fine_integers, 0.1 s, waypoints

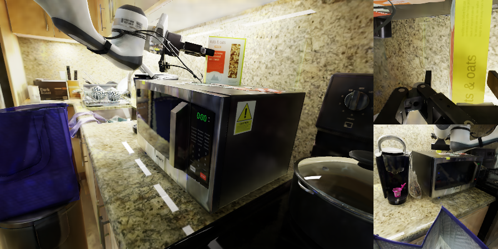R 885 -39 391, 67 -72 -18, 74 68 -1, 73. Camera 318 -450 328, 71 65 -28, 68 -73 5
88536,-3926,39135,7130,16399,-6056,7344

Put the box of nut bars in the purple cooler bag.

89268,-3609,39465,6854,16321,-5884,3232
